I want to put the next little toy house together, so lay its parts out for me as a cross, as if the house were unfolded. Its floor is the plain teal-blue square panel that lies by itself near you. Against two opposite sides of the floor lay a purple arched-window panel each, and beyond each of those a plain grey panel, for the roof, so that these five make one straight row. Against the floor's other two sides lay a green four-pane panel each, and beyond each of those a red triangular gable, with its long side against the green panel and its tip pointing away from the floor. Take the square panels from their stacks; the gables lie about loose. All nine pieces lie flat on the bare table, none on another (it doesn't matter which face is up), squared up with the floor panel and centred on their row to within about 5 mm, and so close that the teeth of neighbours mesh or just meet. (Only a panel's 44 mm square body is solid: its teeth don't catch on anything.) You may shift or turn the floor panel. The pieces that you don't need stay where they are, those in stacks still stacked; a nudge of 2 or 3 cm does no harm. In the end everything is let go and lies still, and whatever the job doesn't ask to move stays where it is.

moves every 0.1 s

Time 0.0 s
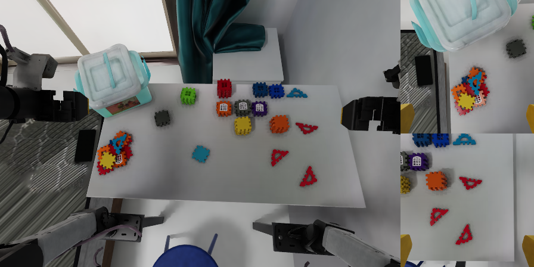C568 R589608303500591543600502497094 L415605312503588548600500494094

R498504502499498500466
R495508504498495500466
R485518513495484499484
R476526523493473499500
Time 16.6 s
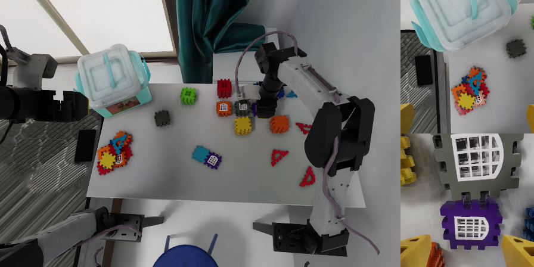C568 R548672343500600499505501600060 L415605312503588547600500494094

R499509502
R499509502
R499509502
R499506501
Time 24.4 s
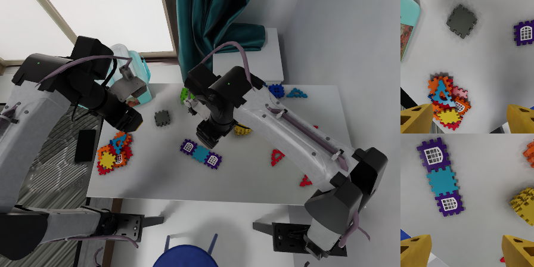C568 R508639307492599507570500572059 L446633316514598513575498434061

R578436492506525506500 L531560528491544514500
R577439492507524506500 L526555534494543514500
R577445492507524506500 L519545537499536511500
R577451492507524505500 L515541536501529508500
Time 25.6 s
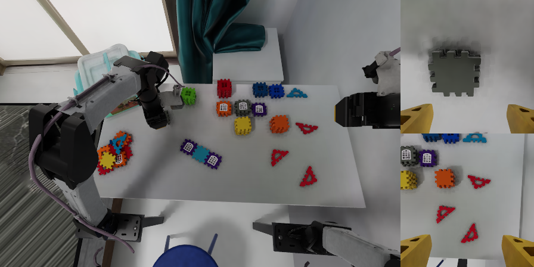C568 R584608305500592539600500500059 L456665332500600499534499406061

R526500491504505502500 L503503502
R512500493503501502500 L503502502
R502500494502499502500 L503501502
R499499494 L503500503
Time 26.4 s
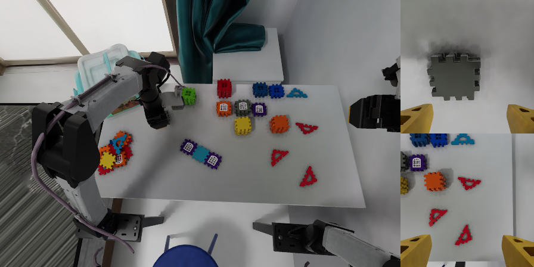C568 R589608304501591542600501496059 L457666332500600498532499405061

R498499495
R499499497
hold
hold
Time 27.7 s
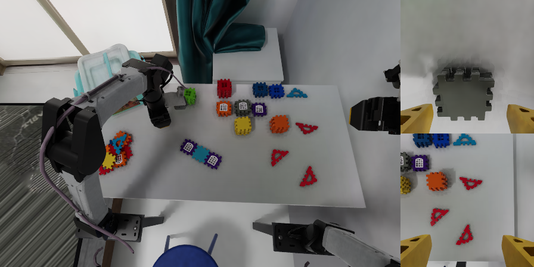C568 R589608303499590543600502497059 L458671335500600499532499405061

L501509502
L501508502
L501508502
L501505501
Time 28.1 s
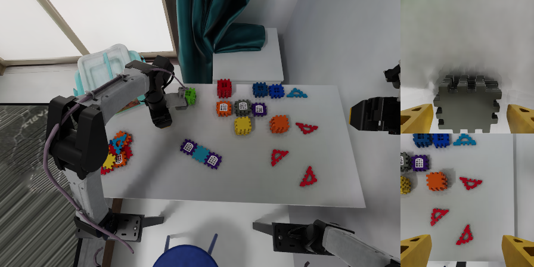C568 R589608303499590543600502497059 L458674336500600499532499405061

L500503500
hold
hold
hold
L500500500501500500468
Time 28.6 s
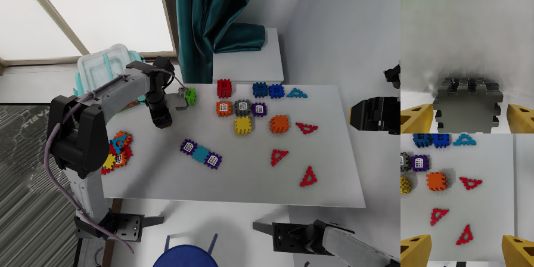C568 R589608303500590543600502497059 L458674337500600499532499405053

L500500500500500500468
L500500498500500500485
L499500498499500500487
L501488501502500499487
L502476505504500498487
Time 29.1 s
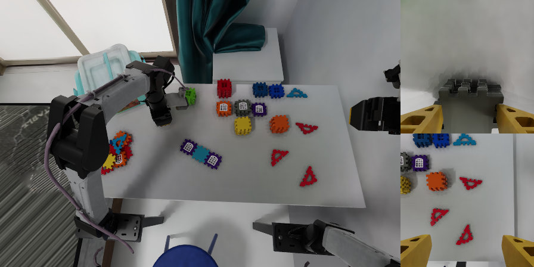C568 R589608303500590543600502497059 L459674337500600500532500405043

L502468505505499498490
L502461506505499498490
L503461499504503499490
L506463495504507499490
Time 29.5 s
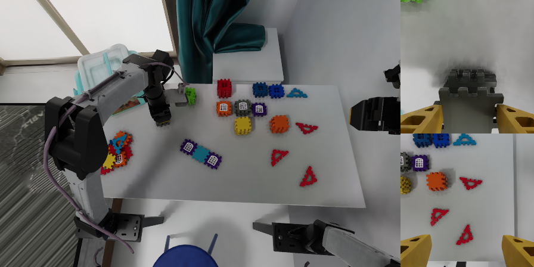C568 R589608303500590543600502497059 L459668337500600499531499405043

L512473477503523499490
L517481462503536500490
L521491445501550501490
L523499439500558501490
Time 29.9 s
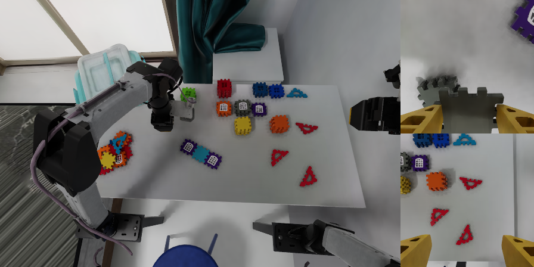C568 R589608303500590543600502497059 L466664324500600500495500400043

L520505452500552501490
L516508465500544501490
L509512484501528500490
L504514493500516500490
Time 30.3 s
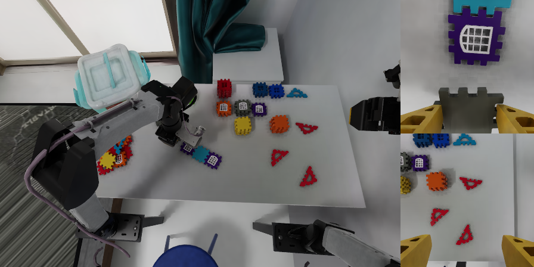C568 R589608303500590543600502497059 L472667315500600500454500411043

L499511498500507500490
L498512497499504501490
L496512495498502502490
L495512493497502502490
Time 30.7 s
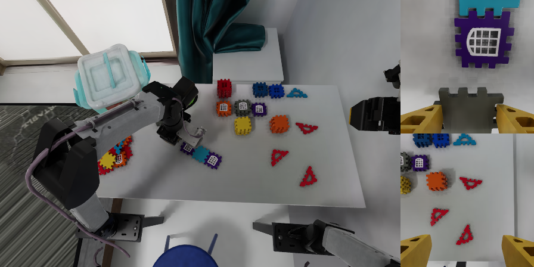C568 R589608303499590543600502497059 L473668316501600502451502413043

L494510493497501502490
L495509493497501502490
L495509493497501502490
L495509493497501502490
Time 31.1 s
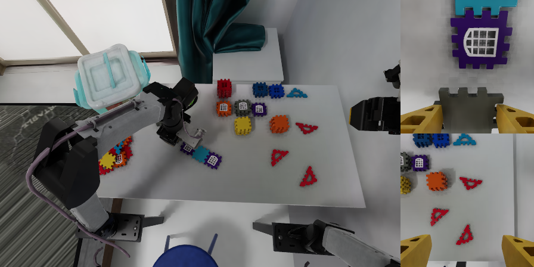C568 R589608303499590543600502497059 L473669315500600501450501413043

L496507494
L498504497
L499501499
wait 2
L499506498
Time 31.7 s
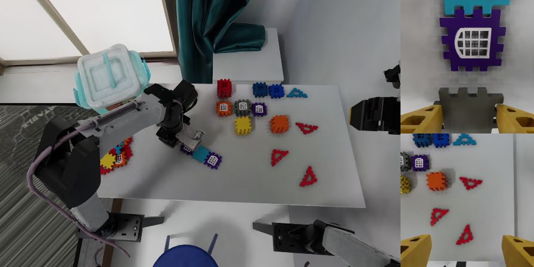C568 R589608303499590543600502497059 L472670314499600500450499414043

L498511496
L497512495
L498508496
L500506499500501500490
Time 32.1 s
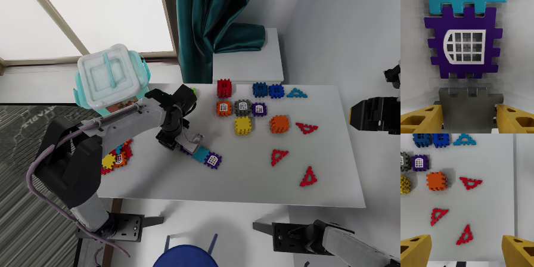C568 R589608303499590543600502497059 L471674313499600499450499414043

L501506501
L502508501
L501509500
L501509501
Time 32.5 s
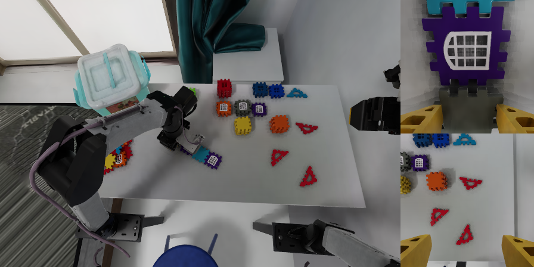C568 R589608303499590543600502497059 L472677314499600499449499414043

L501506500
L501502500
hold
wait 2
L503499499501499499490
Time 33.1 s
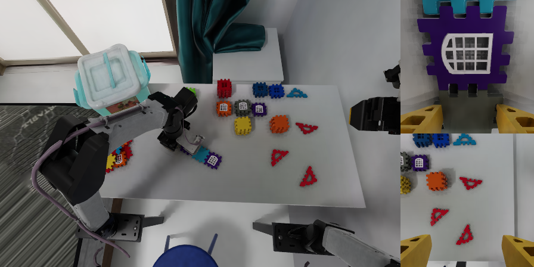C568 R589608303499590543600502497059 L472678314499600499449499414043

L504499499
L503499498
L502498499
L501498499
L501498500
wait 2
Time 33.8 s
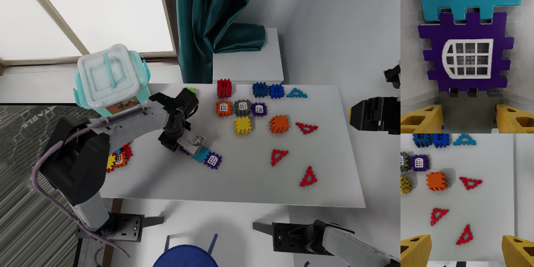C568 R589608303499590543600502497059 L472678313499600500449499414043

hold
hold
hold
hold
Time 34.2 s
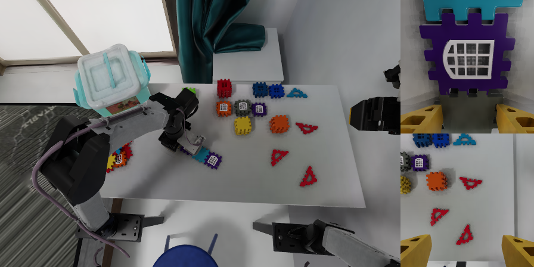C568 R589608303499590543600502497059 L472678313499600500450499414043

hold
L501499500500499500519
L501499500500499500519
L501499500500500500513
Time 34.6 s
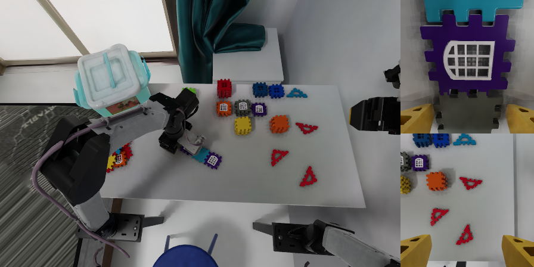C568 R589608303499590543600502497059 L473678313499600500450499413060

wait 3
L503487504502500498500
L506476508504500497500
L507466509505500496500
L507459510505500496500
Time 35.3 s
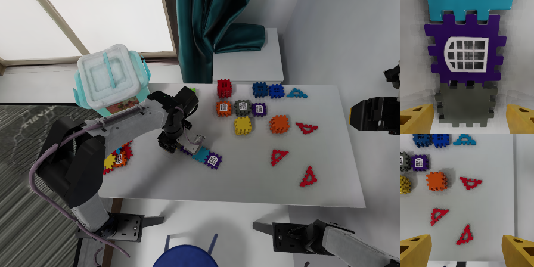C568 R589608303499590543600502497059 L472676313499600499450499413060

L503458513504495496500
L498461516503490497500
L485468525502474498500
L473474533501460498500
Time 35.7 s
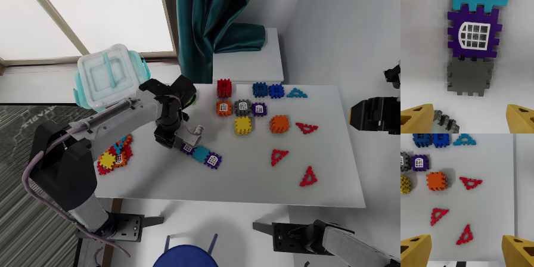C568 R589608303499590543600502497059 L470664316499600499462499408060

L465483543501448498500
L463493546501442499500
L472505540500449499500
L479512532498459499500
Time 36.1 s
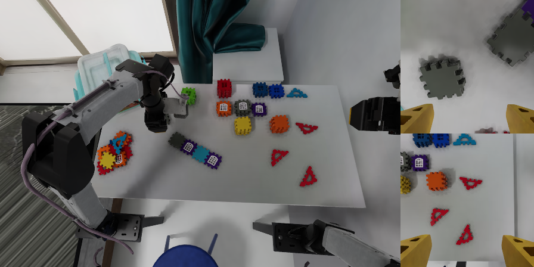C568 R589608303499590543600502497059 L460661327500600501509501400060

L490514523499474500500
L497514518500484499500
L500512513500492500500
L500510513500495499500
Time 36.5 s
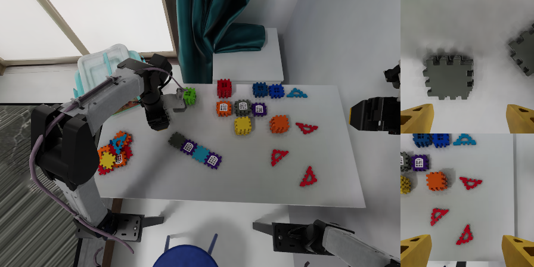C568 R589608303499590543600502497059 L458666331499600499529499404060

L500507511500497499500
L500504511
L500502511
L500502511
L500502511
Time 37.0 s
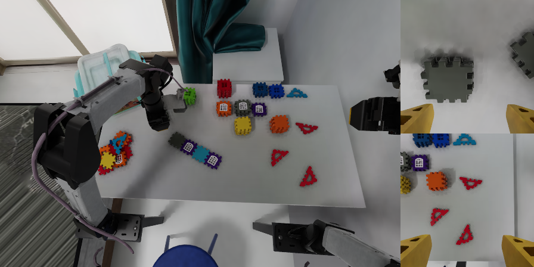C568 R589608303499590543600502497059 L458667331499600498530499405060

L500502511
L499501507
L500501504
L500500502
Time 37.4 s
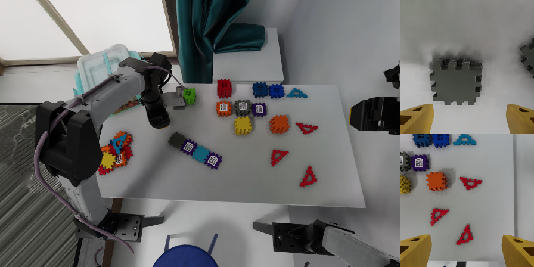C568 R589608303499590543600502497059 L458667333500600499531499405060

hold
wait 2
L499507503
L499512505501502501500
L498515504
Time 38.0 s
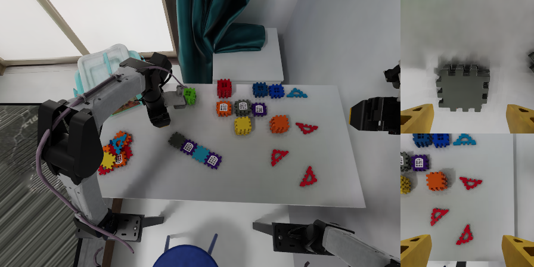C568 R589608303499590543600502497059 L458669335501600501532501405060

L497512500
L496511498498502502500
L496511498498502502500
L497513498498503502500
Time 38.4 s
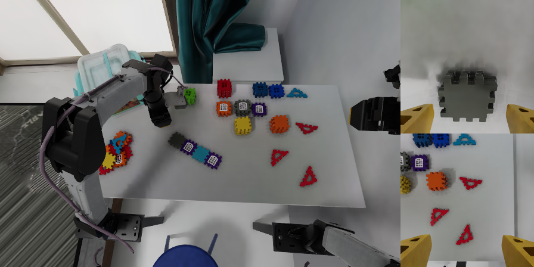C568 R589608303499590543600502497059 L458672336501600501532500405060

L497512499499503501500
L497512498499503501500
L497511497498503502500
L497511494497503502500
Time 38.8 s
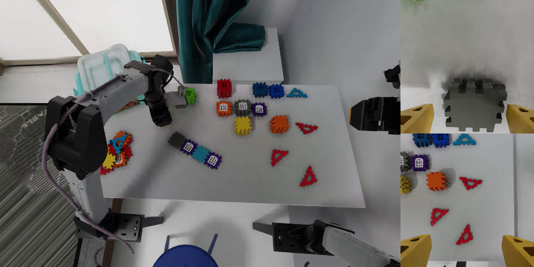C568 R589608303499590543600502497059 L458674338501600502532501405060

L497509493497503502500
L497505494498503502500
L497504494498502501500
L497504494498502501500
L497504494498502501500
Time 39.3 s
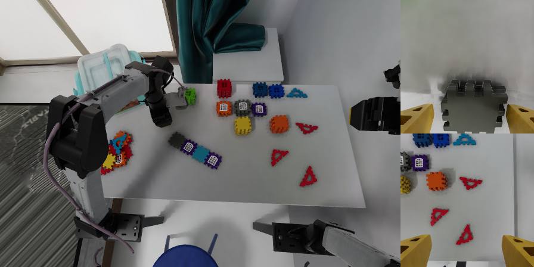C568 R589608303499590543600502497059 L458675338501600501531501405060

L497504494498502501500
L497504494
L497503495
L498502497
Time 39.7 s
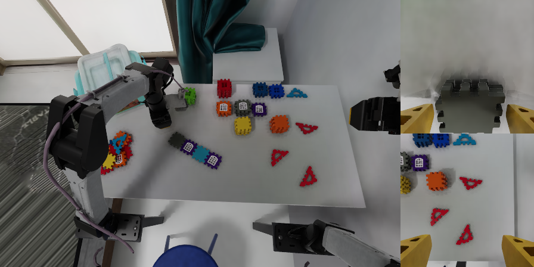C568 R589608303499590543600502497059 L458676337500600500529499404060

hold
hold
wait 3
L500499500500500500468
L500499500500500500468
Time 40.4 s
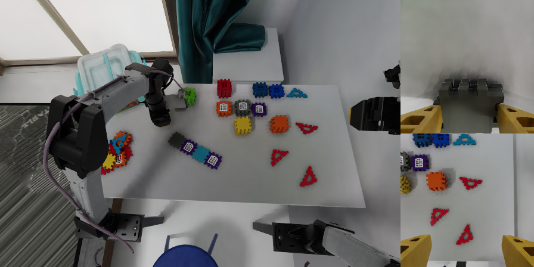C568 R589608303499590543600502497059 L458676337500600499529499404043

L500499500500500500485
L500499500500500500487
L502488504503500499487
L503476508505500499487
L503468508505500499490
L504460510506500498490
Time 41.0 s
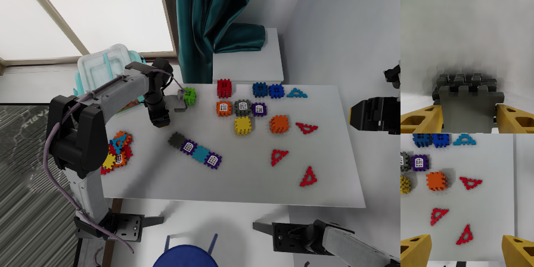C568 R589608303499590543600502497059 L457674335499600496529497404043

L508457510508501498490
L511458506508503498490
L525467490507509498490
L537475478506514498490
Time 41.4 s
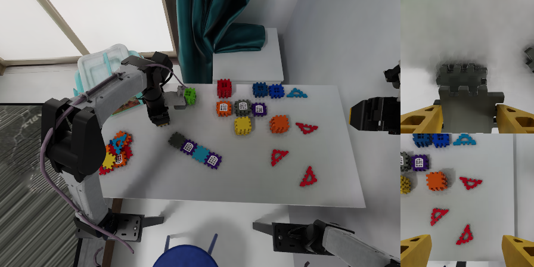C568 R589608303499590543600502497059 L460668333500600498526498404043

L553483458504522499490
L559491444501526500490
L562493441502528500490
L563491442503528498490
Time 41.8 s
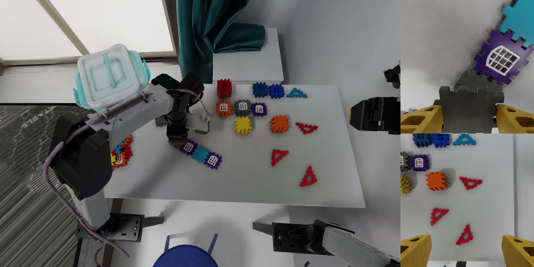C568 R589608303499590543600502497059 L479668314497600495497495400043

L564488444504528497490
L565487445504528497490
L564488448504527496490
L565488452504526496490
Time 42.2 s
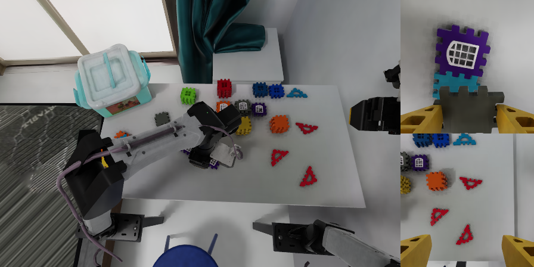C568 R589608303499590543600502497059 L499666295498600498466497406043

L556494466503520496490
L544503476502515498490
L528508489502508499490
L520509498502504498490
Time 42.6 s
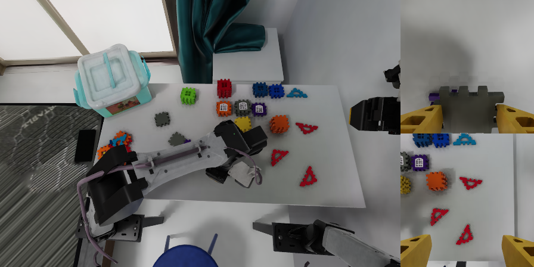C568 R589608303499590543600502497059 L510669286497600498452497413043

L515506503502502498490
L514504504502502497490
L513500504502502497490
L513497504502501497490
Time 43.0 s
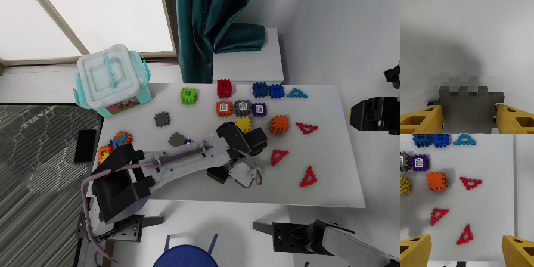C568 R589608303499590543600502497059 L511672286497600498451496413043

L512496503502501497490
L512495503502501497490
L511495503502501497490
L511495503502501497490
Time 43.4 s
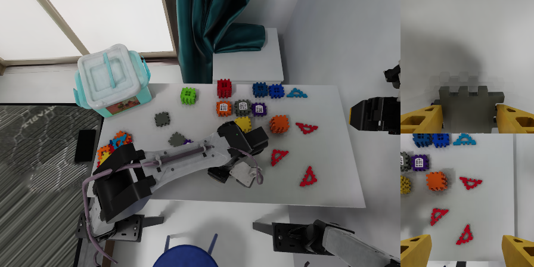C568 R589608303499590543600502497059 L512671287497600498451497413043

L509496502502501498490
L506498500
L503499499
L502500500
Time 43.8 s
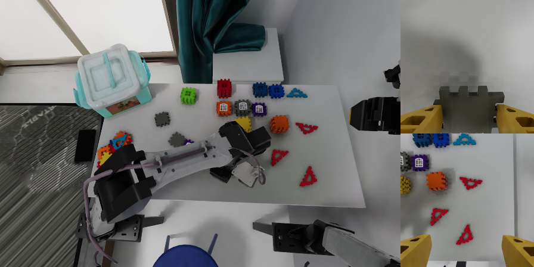C568 R589608303499590543600502497059 L513671287499600499450498413043

hold
hold
hold
hold
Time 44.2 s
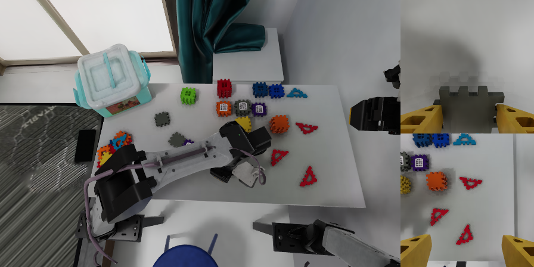C568 R589608303499590543600502497059 L514671287499600499450499413043

hold
L501506502
L501511503
L500514503
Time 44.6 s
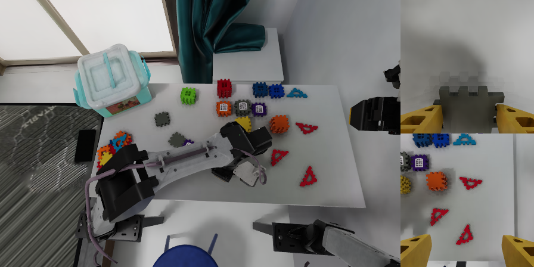C568 R589608303499590543600502497059 L515672288500600500450501413043

L497511502
L495510501
L496510502
L496511502
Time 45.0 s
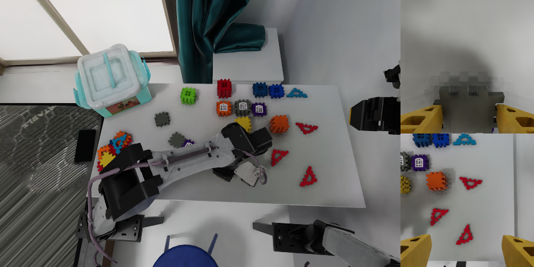C568 R589608303499590543600502497059 L516674288501600501450501414043

L496513501
L496513501
L496510501
L494507501
